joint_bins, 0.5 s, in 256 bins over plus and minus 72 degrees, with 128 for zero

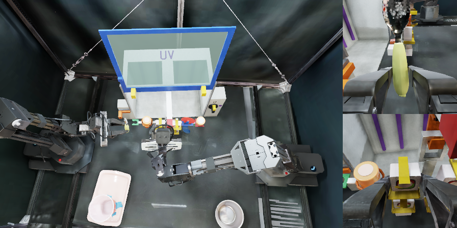R joints 12 35 -16 -71 89 116, 94 51 198, 94 12 -31, 10 -99 -8, 37. L joints 50 -8 86 42 -68 -5, 101 209 121, 17 -96 -23, -98 -17 -5, 20. Camera -192 -4 1000, 39 2 -92, 6 -100 1

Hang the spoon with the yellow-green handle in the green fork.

128 128 128 128 128 128 0 157 139 112 182 118 122 35
